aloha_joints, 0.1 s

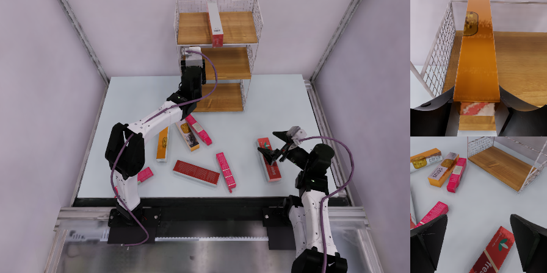R joints -14 32 16 10 -59 -9, 239 -219 202, 71 71 -5, 71 -70 8, 87. L joints -35 111 92 15 -36 -3, 528 62 297, 100 3 -6, 3 -100 2, 38. Camera -173 9 947, 50 1 -86, 0 -100 -2
[-0.611, 1.938, 1.603, 0.258, -0.633, -0.056, 0.43, -0.238, 0.566, 0.285, 0.180, -1.031, -0.161, 0.98]

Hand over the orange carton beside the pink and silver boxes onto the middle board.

[-0.590, 2.002, 1.604, 0.307, -0.598, -0.023, 0.00, -0.238, 0.566, 0.285, 0.180, -1.031, -0.161, 0.99]
